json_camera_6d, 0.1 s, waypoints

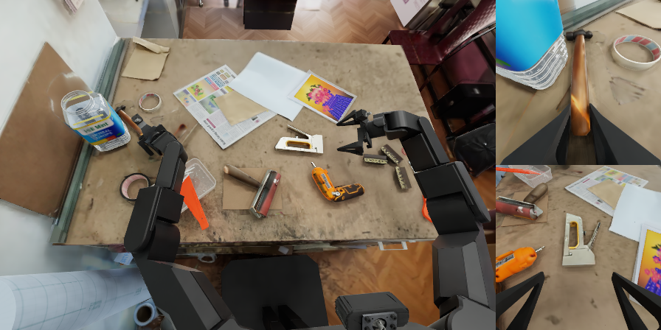R 323 -100 790, -79 15 60, 13 -91 39, 99. L -377 -108 851, -64 -24 73, 64 -69 33, 25. Base. Camera 765, 4 -39 -92
{"right": {"position": [0.323, -0.100, 0.790], "rotation": [-0.605, -0.388, -0.695, 0.132, -0.910, 0.394], "gripper": 0.099}, "left": {"position": [-0.377, -0.108, 0.851], "rotation": [-0.423, -0.678, -0.601, 0.637, -0.694, 0.334], "gripper": 0.025}, "base": [0.000, 0.000, 0.000]}

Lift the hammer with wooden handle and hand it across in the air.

{"right": {"position": [0.322, -0.101, 0.789], "rotation": [-0.605, -0.388, -0.695, 0.133, -0.910, 0.392], "gripper": 0.100}, "left": {"position": [-0.374, -0.113, 0.837], "rotation": [-0.433, -0.679, -0.593, 0.636, -0.696, 0.333], "gripper": 0.001}, "base": [0.000, 0.000, 0.000]}
